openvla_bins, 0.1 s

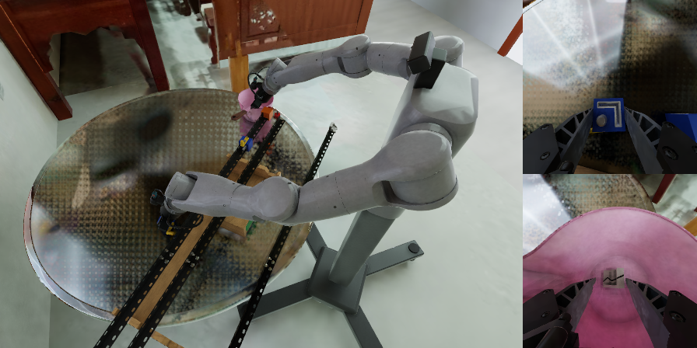R -34 -312 1390, -44 38 81, 43 -71 56, 46. L -333 161 1032, -49 46 74, 20 -76 61, 42. Camera 940, 0 -62 -78

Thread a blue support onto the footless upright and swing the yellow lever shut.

132 120 113 132 127 128 142 133 118 124 131 130 127 0
